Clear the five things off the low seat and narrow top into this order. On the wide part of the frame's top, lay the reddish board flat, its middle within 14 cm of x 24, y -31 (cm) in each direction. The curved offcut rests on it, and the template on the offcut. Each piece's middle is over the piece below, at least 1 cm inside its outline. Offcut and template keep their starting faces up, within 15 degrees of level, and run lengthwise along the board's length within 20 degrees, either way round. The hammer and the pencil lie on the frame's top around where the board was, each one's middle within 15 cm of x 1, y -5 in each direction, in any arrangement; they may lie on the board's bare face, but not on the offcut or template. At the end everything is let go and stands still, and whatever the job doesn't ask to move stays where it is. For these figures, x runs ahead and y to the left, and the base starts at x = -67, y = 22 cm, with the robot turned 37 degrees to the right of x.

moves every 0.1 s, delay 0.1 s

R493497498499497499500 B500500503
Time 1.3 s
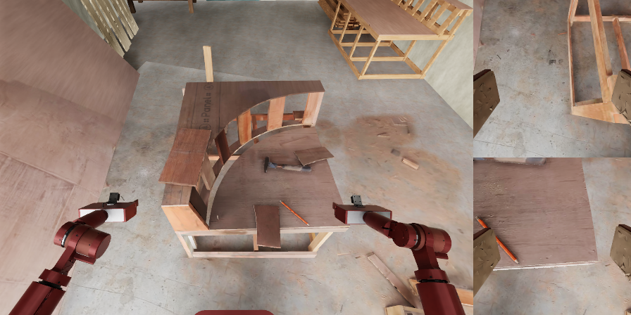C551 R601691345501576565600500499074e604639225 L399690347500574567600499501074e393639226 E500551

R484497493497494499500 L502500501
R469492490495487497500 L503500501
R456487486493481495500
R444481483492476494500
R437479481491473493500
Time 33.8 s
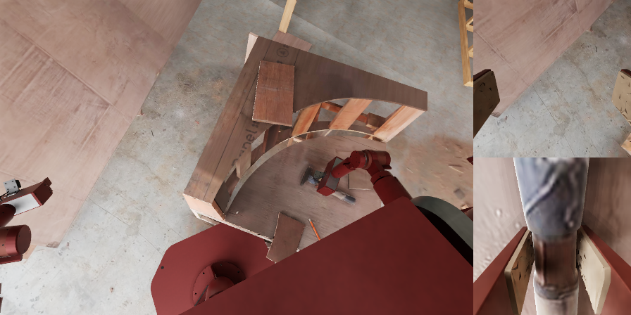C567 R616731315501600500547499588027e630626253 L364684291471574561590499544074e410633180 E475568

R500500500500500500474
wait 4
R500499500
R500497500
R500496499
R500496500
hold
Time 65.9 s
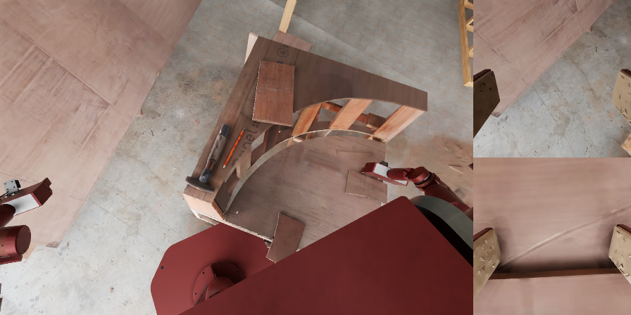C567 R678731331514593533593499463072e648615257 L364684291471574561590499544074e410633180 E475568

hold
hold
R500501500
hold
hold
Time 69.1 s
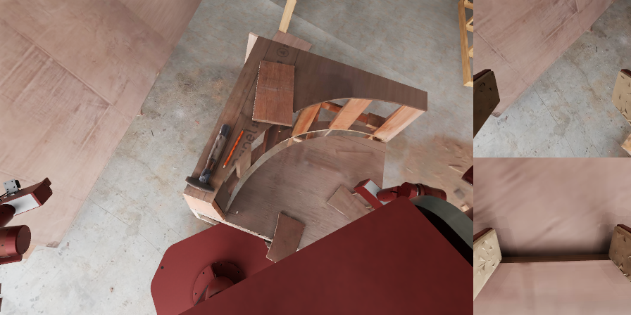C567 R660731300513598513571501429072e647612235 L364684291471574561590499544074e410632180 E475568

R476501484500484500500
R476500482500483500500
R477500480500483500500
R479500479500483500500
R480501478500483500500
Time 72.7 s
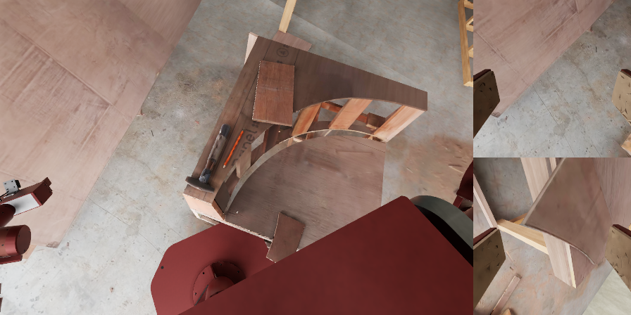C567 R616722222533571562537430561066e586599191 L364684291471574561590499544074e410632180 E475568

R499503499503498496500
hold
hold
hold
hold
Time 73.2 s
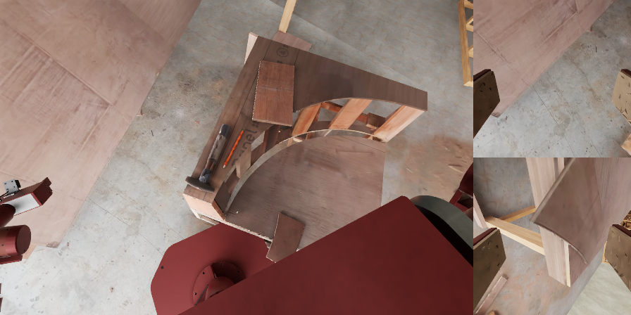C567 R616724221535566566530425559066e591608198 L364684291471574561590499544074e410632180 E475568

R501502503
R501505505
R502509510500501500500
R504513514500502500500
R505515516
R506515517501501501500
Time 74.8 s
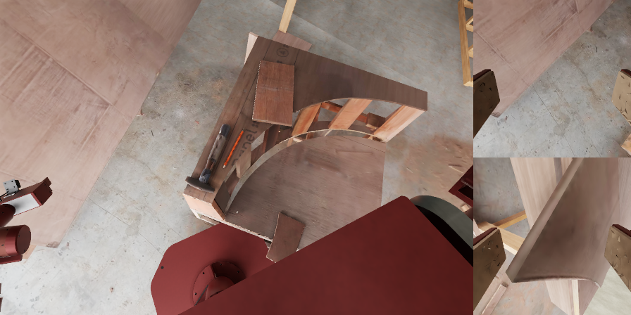C567 R620734232536567565533425558054e601620214 L364684291471574561590499544074e410632180 E475568

R500500500500500500460
R500500500500500500468
R500500500500500500468
R500500500500500500469
R500495500501500500490
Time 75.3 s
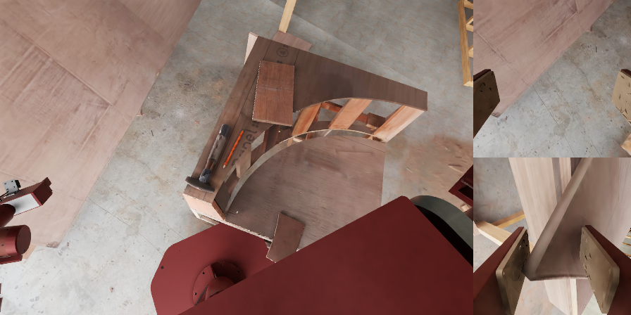C567 R620733232536566566532425558032e600619212 L364684291471574561590499544074e410632180 E475568

R501490501502500499490
R502477503504500497490
R501467501505500496472e468467459
R499460501507500496476
R500455505509499495481
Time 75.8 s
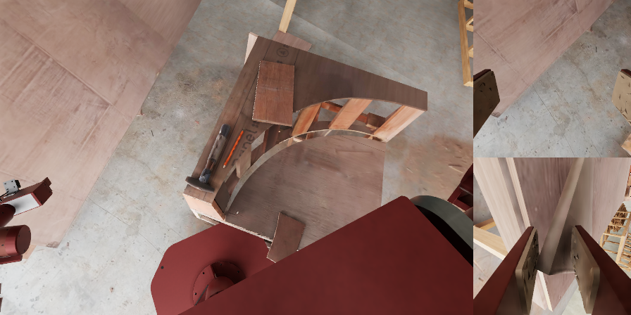C567 R621722235539558571528419551018e591610200 L364684291471574561590499544074e410632180 E475568

R495453512510495495485
R491452520511492495490
R486452529512488495493
R482450535513485495493e511481483
R480452538514483495493e519483485
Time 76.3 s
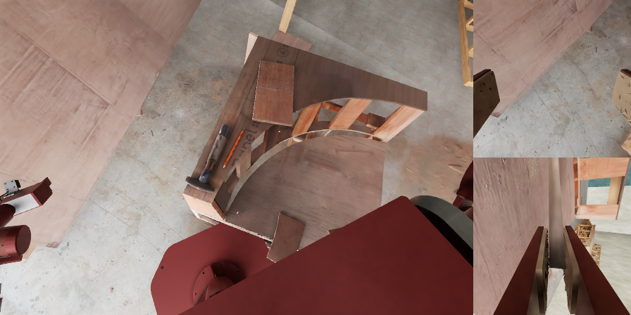C567 R616697246531539587515408536007e586598190 L364684291471574561590499544074e410632180 E475568

R480453540514483496493
R476459544512482497493
R474464545511482498493
R471468549511481499493e533501499
R468472552510479500493e540506504
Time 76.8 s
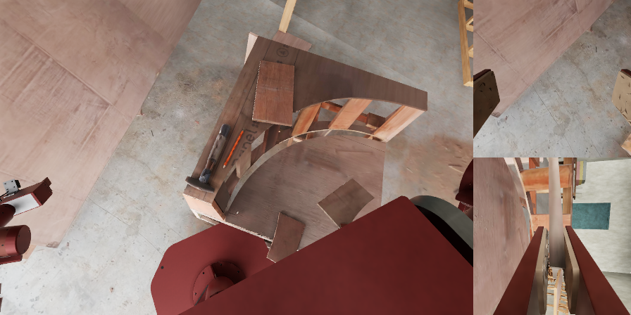C567 R603674269501515599502401515007e595593186 L364684291471574561590499544074e410632180 E475568

R468474553509480501493
R469476552509481500493
R472483551507484500493
R473488552505485500493
R474494552503487500493
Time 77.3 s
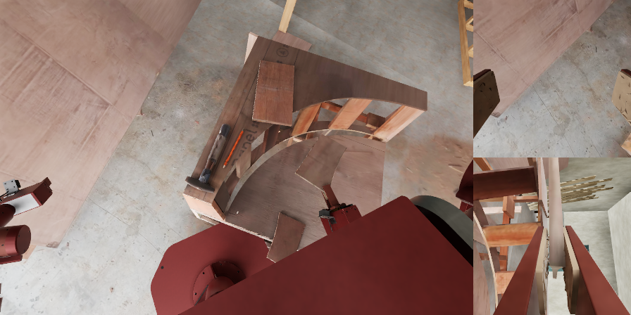C567 R586663296468501595500400501007e612600192 L364684291471574561590499544074e410632180 E475568

R475499553502489500493
R476500554501490499493
R476501554501490499493
R475500553501490500493
R476500554501490499493e522525552
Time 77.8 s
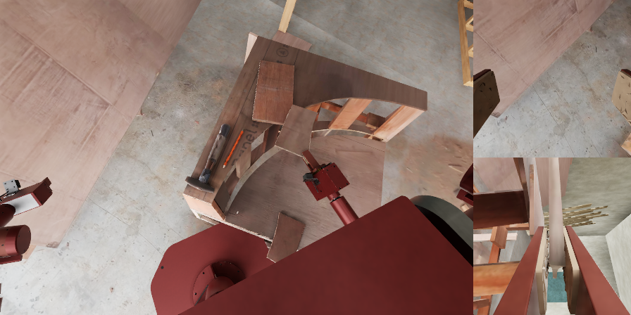C567 R573663324450500586500400500007e623613211 L364684291471574561590499544074e410632180 E475568

R479500549501491499493e520520551
R481500543501491500493
R486500529500494500493
R492499519501497499493
R497500508
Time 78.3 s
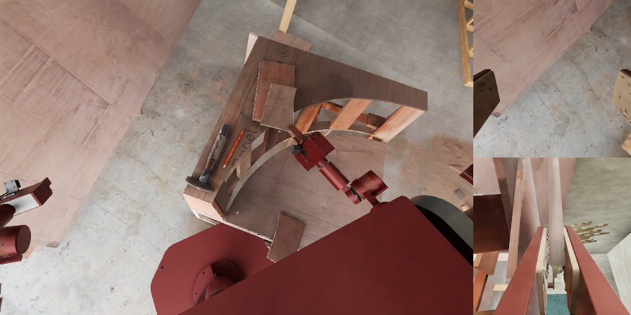C567 R563664346438500579500400499007e630622233 L364684291471574561590499544074e410632180 E475568

R499499503
hold
hold
R500502500500499500493
R501504500500498500493
R502507501500497500493
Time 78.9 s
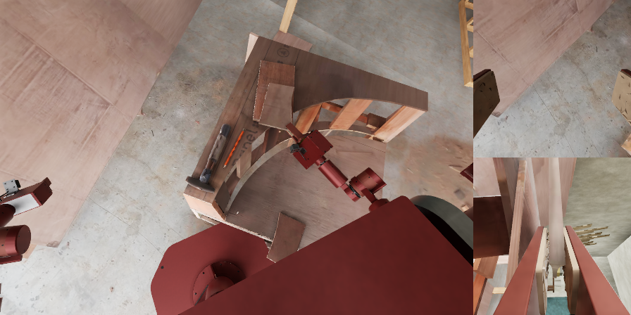C567 R562664347437500577500400499007e630623235 L364684291471574561590499544074e410632180 E475568

R502510501500496500493
R502510501
R501510501
R500506501
R500503501
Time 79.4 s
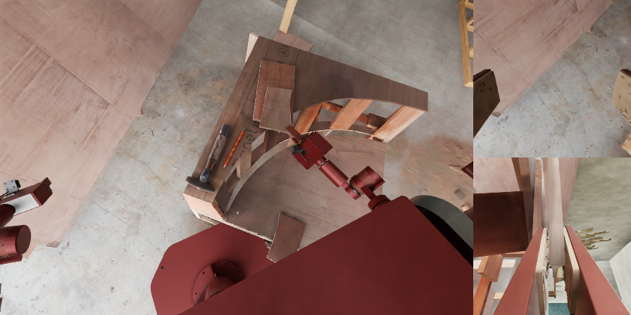C567 R564669347434500575500400500007e631624239 L364684291471574561590499544074e410632180 E475568

R500501500500499500538
R500500500500499500538
R499500500500500500518
hold
hold
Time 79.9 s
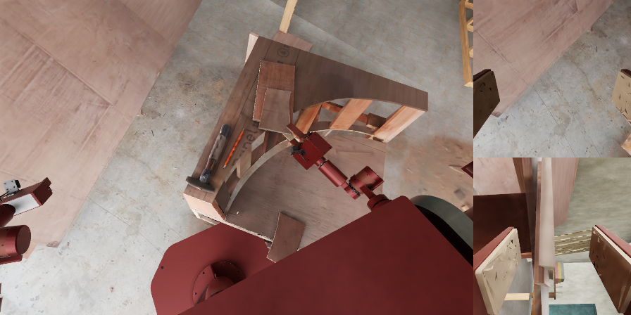C567 R563670347433500574500400499045e631624239 L364684291471574561590499544074e410632180 E475568

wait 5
R503500497
R506500494
R512501485
R517501477
R518505466497502498500
R517507459495503497500
R514513447492505496500
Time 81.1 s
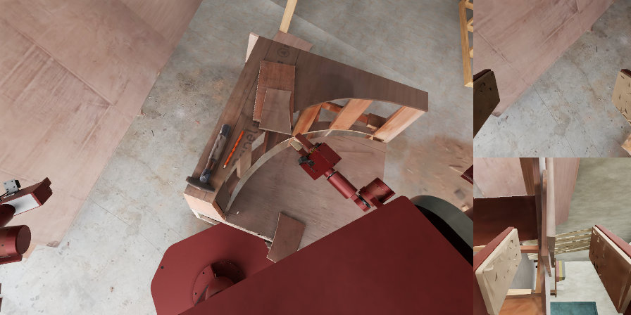C567 R570670335434502575498400502045e634619230 L364684291471574561590499544074e410632180 E475568

R512516439491507495500
R510518435489507495500
R509517436489507495500
R509517437489508495500
R509517437489508495500
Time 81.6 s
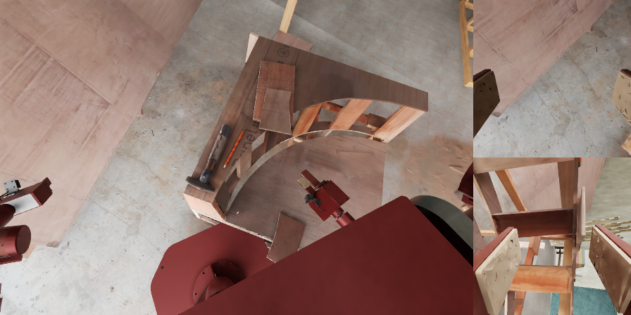C567 R576679304445521581490402519045e631605205 L364684291471574561590499544074e410632180 E475568

R508519435489508495500
R507520436489508494500
R503523438489508494505
R500525439489508495505
R498527442489508495507
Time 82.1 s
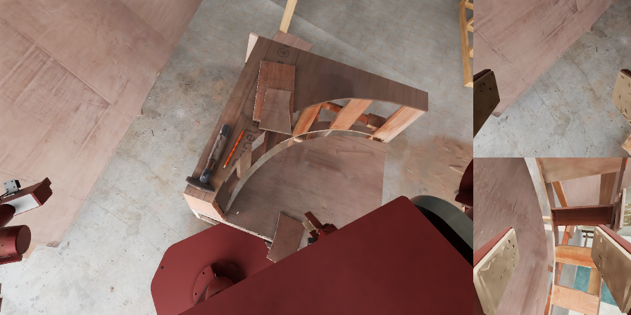C567 R580690270461543581484410540048e618592188 L364684291471574561590499544074e410632180 E475568

R497529442489508495506
R496530441489508495508
R495530442489508495506
R495533450491506496500e481512505
R494534461493505497500e488523513
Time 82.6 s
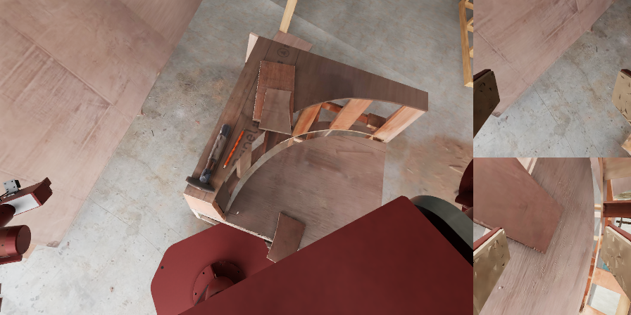C567 R579707238477562575482422560060e603590184 L364684291471574561590499544074e410632180 E475568

R495534475497503498500
R495534483
R497524493
R498514499
R499506499
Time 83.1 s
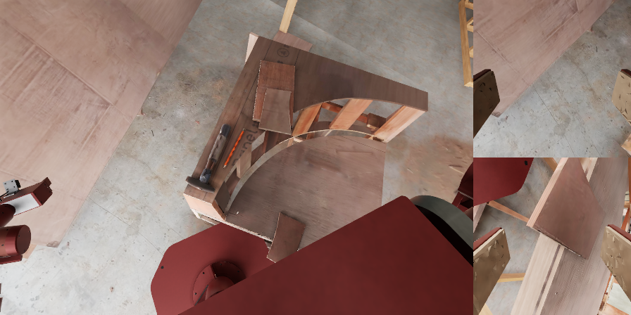C567 R577722227481566573483425564060e598605194 L364684291471574561590499544074e410632180 E475568

hold
hold
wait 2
R500503503499500500500
R499506505
R498510510
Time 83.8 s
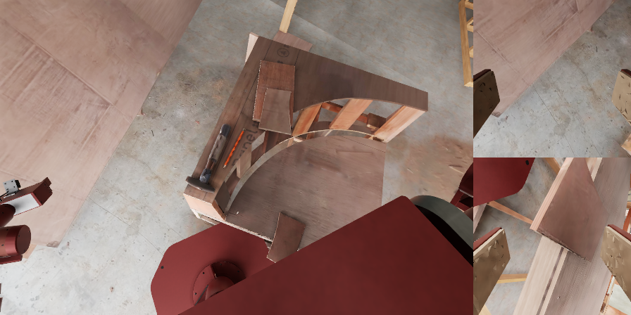C567 R577724228481566573483425564060e598608197 L364684291471574561590499544074e410632180 E475568

R498514514500501501500
R497516519
R497516519
R497514516
R497511514
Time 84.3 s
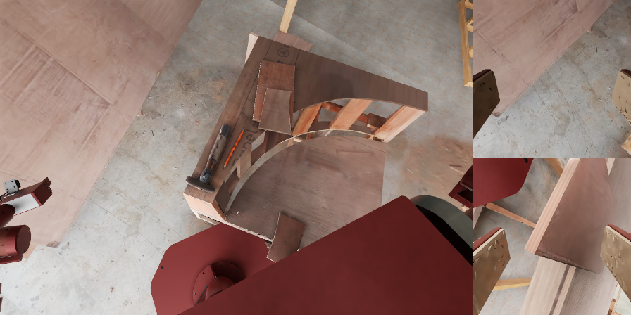C567 R575731235481567572484425565060e597615204 L364684291471574561590499544074e410632180 E475568

R498507510e499505506
R499504506e500502503
R498502502
hold
hold
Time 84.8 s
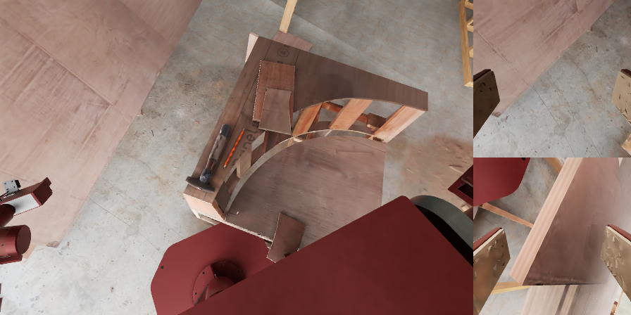C567 R575734239482566573484425564060e597618209 L364684291471574561590499544074e410632180 E475568

hold
hold
R501500499499500500460e500497496
R500500499499500500460e500497496
R500500499500500500461
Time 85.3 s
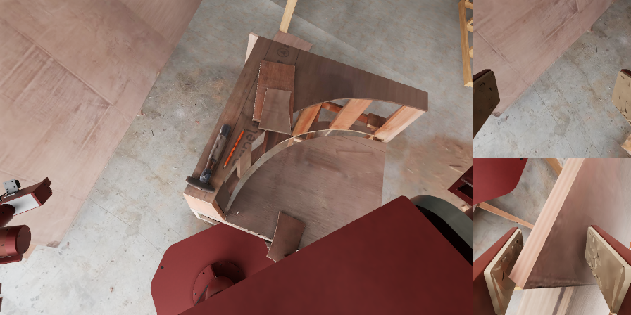C567 R575734240481566573484425564039e597618209 L364684291471574561590499544074e410632180 E475568

R500500500500500500462
R501500500499500500462
R500495500501500500490
R500490500
R499477502505500501463
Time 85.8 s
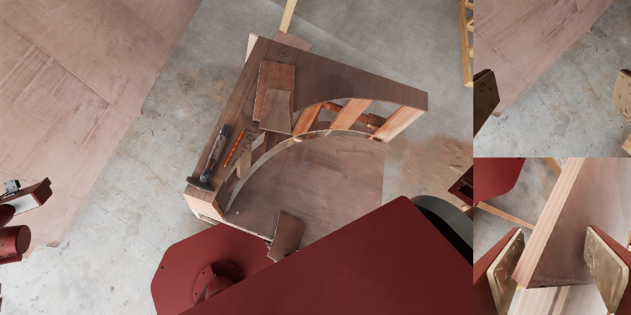C567 R575733240481565574484424563037e598616206 L364684291471574561590499544074e410632180 E475568

R500466502507500502465e505477473
R500458505509500502470
R500454507510500502475
R499450516512498503481
R500447521513497503486
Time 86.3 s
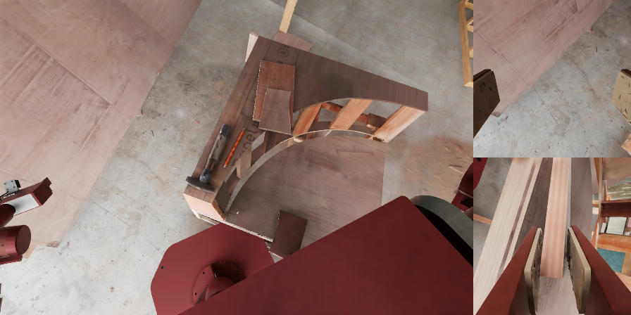C567 R574712244478551583487414549012e601604194 L364684291471574561590499544074e410632180 E475568

R501446528514496503491
R501445533515496503491
R499448537515495503491e523487494
R497450540514494504491e525491498
R494453546513494504491
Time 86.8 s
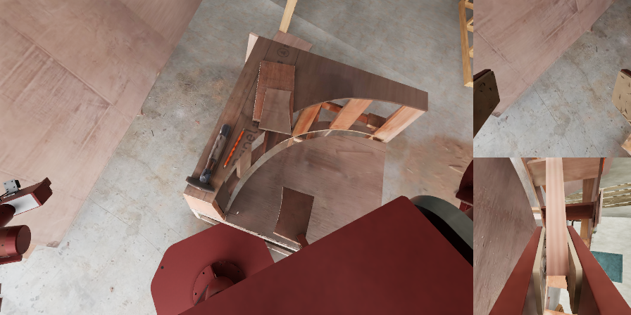C567 R572684261469526592493403525009e609595187 L364684291471574561590499544074e410632180 E475568

R492456550513493503491
R490461553512493503491
R490467552511494502491
R491474555509494502491
R492482557506495501491
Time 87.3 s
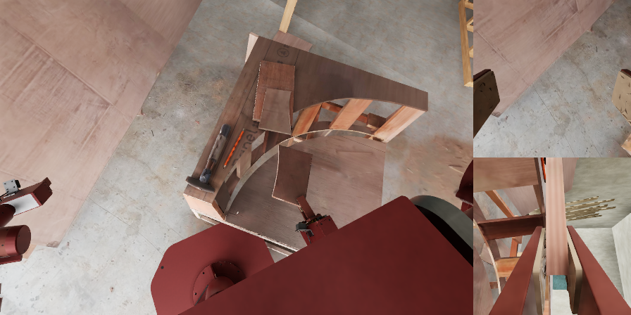C567 R566663287458504591499400504009e618598192 L364684291471574561590499544074e410632180 E475568

R493491559504496499491
R495498561502496499491
R496499561501496499491
R496499560501496498491
R496500555502497498491
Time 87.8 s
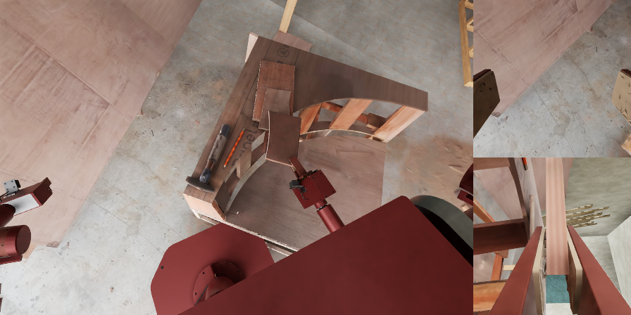C567 R561661318451501587501400502009e624611208 L364684291471574561590499544074e410632180 E475568

R497499551502498498491
R499498536
R500497522501499499491
R501498511
R503498504
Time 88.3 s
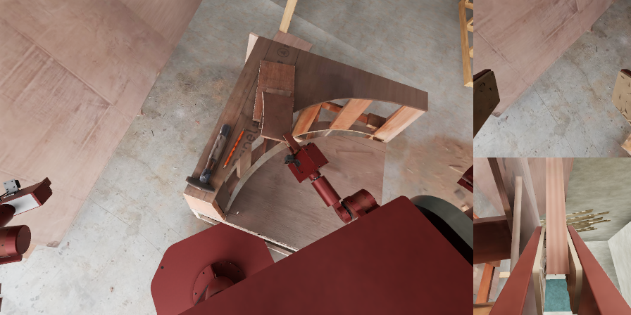C567 R559662336448500585501400501009e627620223 L364684291471574561590499544074e410632180 E475568

R503498502
R503498502
R503498501
R503498502
R501498501
hold
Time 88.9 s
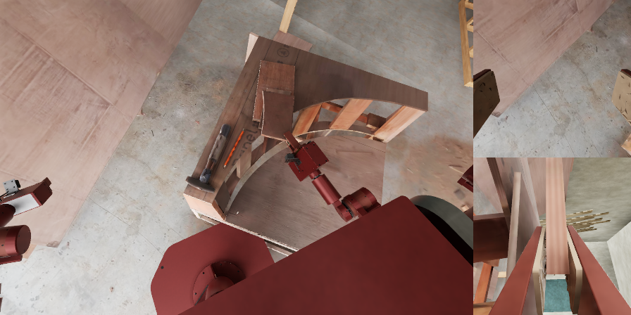C567 R559661337448500585500400500009e627620223 L364684291471574561590499544074e410632180 E475568

hold
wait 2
R500502501
R500504502
R500508503
R500510504500499500491
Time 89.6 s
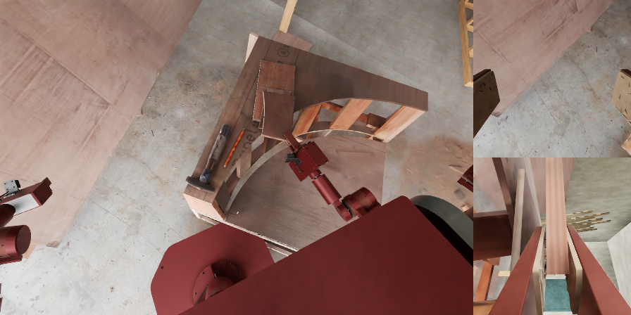C567 R560663337448500585499400500009e627620224 L364684291471574561590499544074e410632180 E475568

R500510503
R500510502
R500506501
R500503500
R500501500501500500536
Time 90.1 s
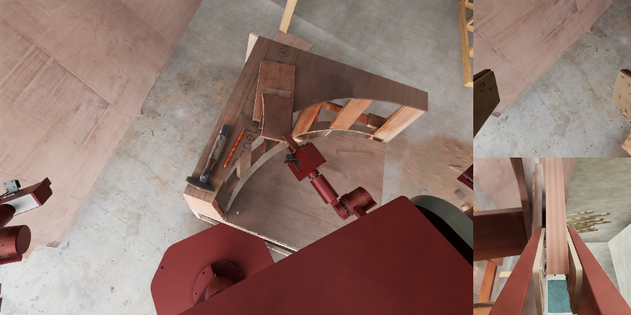C567 R560667338447500585500400500009e626622227 L364684291471574561590499544074e410632180 E475568

R500500500500500500536
R500500500500500500517
hold
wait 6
R502500497
R504500493
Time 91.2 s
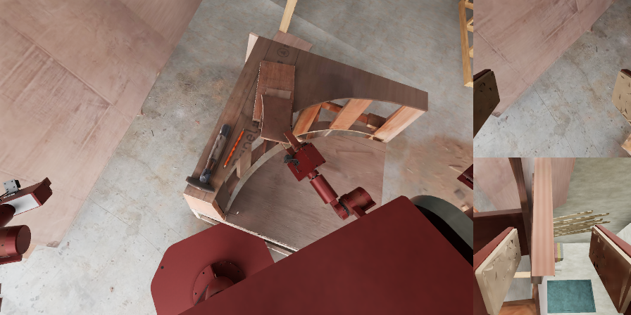C567 R560667338447500585500400500045e626622226 L364684291471574561590499544074e410632180 E475568

R508500486
R512500479
R517497472
R520494467
R519492469
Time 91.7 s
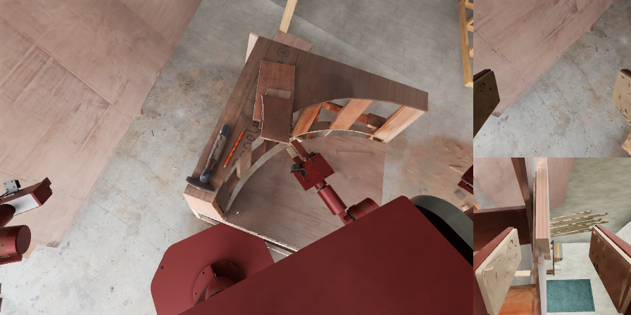C567 R566666328447499585500400499045e629617220 L364684291471574561590499544074e410632180 E475568

R517490473
R512492481
R508495487
R504498494
hold
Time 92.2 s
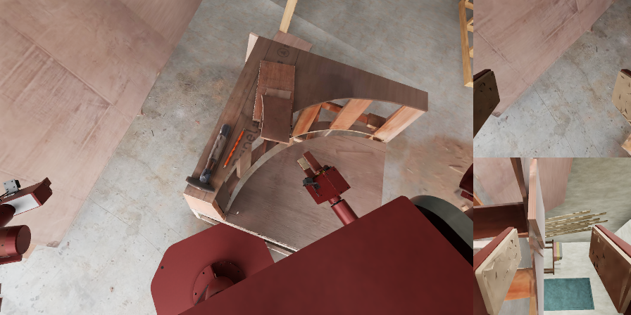C567 R572662318447499585500400500045e633610212 L364684291471574561590499544074e410632180 E475568

hold
hold
hold
hold
hold
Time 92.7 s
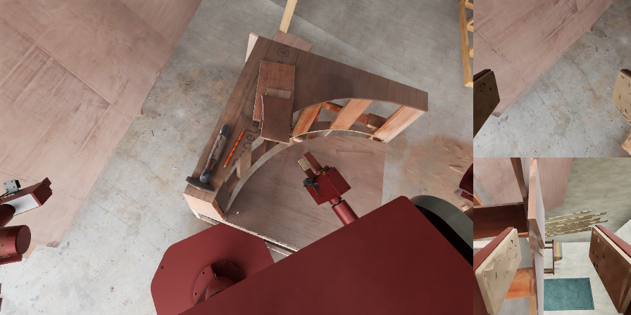C567 R572662317447500585500400500045e633609212 L364684291471574561590499544074e410632180 E475568

hold
hold
hold
hold
hold
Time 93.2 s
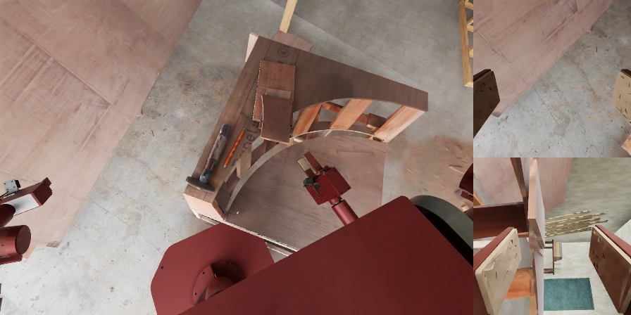C567 R572662317447500585500400500045e633609212 L364684291471574561590499544074e410632180 E475568

hold
hold
hold
hold
hold
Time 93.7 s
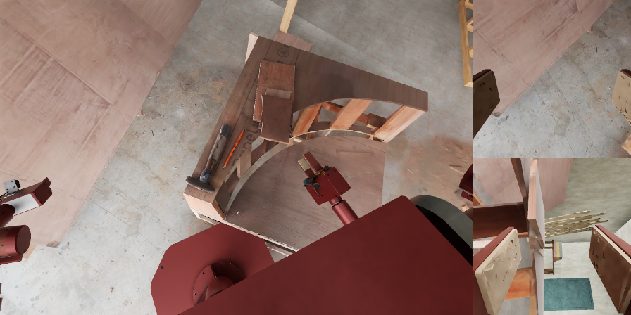C567 R572662317447500585500400500045e633609212 L364684291471574561590499544074e410632180 E475568

done
